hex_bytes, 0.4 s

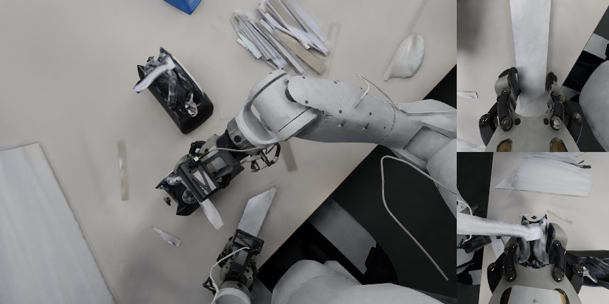R -81 600 -20, -70 48 -53, -60 1 80, 51. L 33 813 -208, 15 89 42, 92 3 -39, 53. Camera 853, 0 100 7, 100 0 0

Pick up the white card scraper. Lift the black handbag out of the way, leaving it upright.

6D182058D79980C83BA3160B76C71A8AF7EC6789D2
